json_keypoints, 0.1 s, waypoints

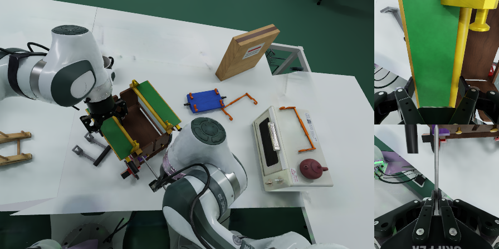R 245 -31 221, -14 18 -97, 60 -76 -23, 7. L 427 150 223, -24 -12 -96, 61 -79 -5, 72. Camera 150 11 868, 43 -18 -89, -2 -98 19
{"right": {"points": [261.8, -53.4, 338.3, 237.1, -20.9, 224.6, 253.4, -41.6, 218.4]}, "left": {"points": [456.3, 165.0, 338.3, 455.7, 113.9, 220.3, 399.1, 186.5, 225.2]}}

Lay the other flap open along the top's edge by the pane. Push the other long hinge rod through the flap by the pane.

{"right": {"points": [264.4, -49.7, 338.7, 242.0, -20.8, 223.9, 254.2, -36.2, 219.4]}, "left": {"points": [456.9, 164.3, 338.2, 443.1, 129.5, 221.2, 411.5, 170.4, 224.3]}}
